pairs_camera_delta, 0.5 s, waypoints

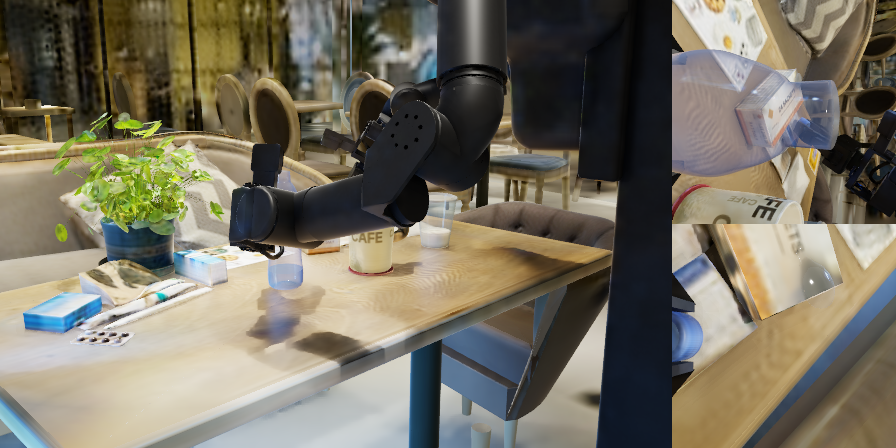R 12 -25 1657, -47 81 34, 8 -35 93, 32. L -91 16 1273, 17 13 98, 98 4 -18, 63. Camera 402, 0 -97 -23

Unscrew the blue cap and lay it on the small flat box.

R: position x=+1 y=+1 z=+0 rotation rx=-0.1 ry=+0.1 rz=-0.1 grip=+20 | L: position x=+0 y=+0 z=+0 grip=+33
